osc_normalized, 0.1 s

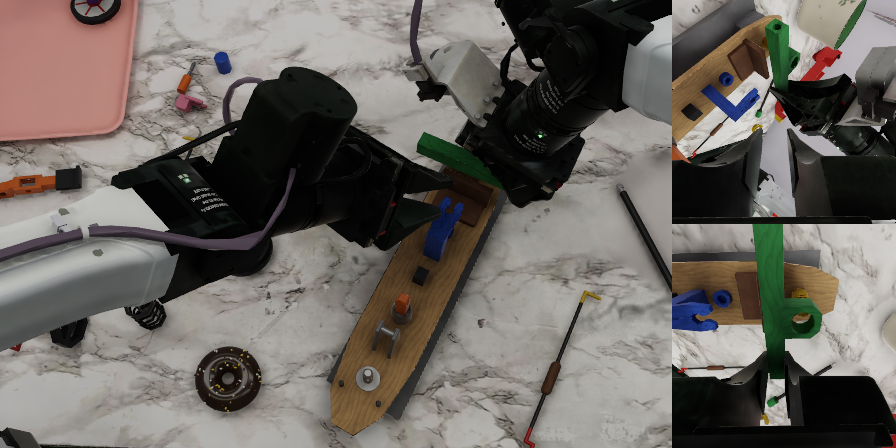R 317 -141 98, 10 26 -96, 90 -44 -2, 16. L 278 -45 160, 49 -61 -62, 58 -30 76, 26. Camera 1 -1 697, 41 6 -91, 4 -100 -5

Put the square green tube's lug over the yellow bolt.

[-0.002, -0.003, -0.005, 0.000, 0.000, 0.000, 1.00, 0.000, 0.000, 0.000, 0.000, 0.000, 0.000, 0.44]
